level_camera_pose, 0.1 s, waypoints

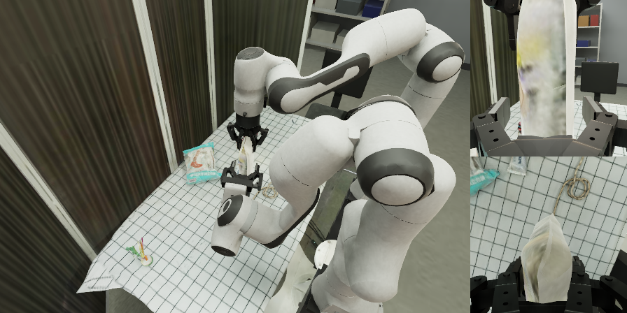R 42 642 694, 0 100 0, 97 0 -26, 35. L 39 708 671, 21 0 98, 98 0 -21, 70. Camera 989, 0 70 71, 100 0 0
R510660424500600500597500474035 L510677418521500598598500479070

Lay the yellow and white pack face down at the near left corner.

R510661424500600500597500475035 L510677419521501598598500479038
